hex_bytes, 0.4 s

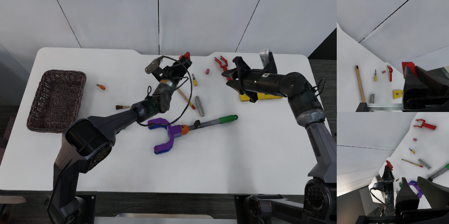R 214 600 396, -51 66 55, 52 75 -42, 32. L 66 657 503, 38 20 90, 53 -85 -3, 17. Camera 903, 2 91 41, 100 -3 0

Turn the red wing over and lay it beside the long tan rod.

8E2575B9A7A87B5323AE0800800800800800800FFF
